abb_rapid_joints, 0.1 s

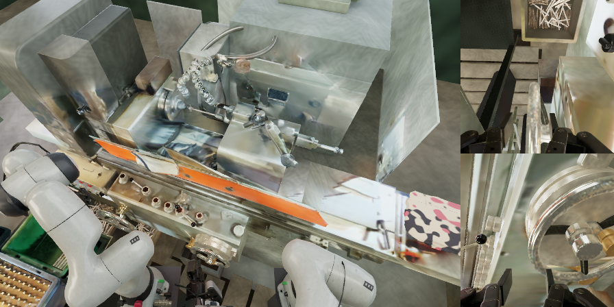R joints -27 -63 141 -129 -45 139 -126, 114 123 -27, 94 11 -32, -28 -29 -92, 44. L joints 45 49 7 -98 -19 116 -8, 352 684 -50, -14 -49 -86, 95 -30 2, 48. Camera -146 -50 1169, 57 2 -82, 2 -100 -2
T_ROB_R: MoveAbsJ [-27.4,-62.9,140.7,-129.5,-45.2,139.0,-125.6], vmax, fine, tool0;
T_ROB_R: g_MoveTo 44.0;
T_ROB_L: MoveAbsJ [45.1,49.5,7.2,-97.7,-18.9,116.1,-7.9], vmax, fine, tool0;
T_ROB_L: g_MoveTo 48.1;

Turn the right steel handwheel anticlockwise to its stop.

T_ROB_R: MoveAbsJ [-28.6,-64.6,141.9,-128.2,-43.6,140.6,-126.4], vmax, fine, tool0;
T_ROB_R: g_MoveTo 44.4;
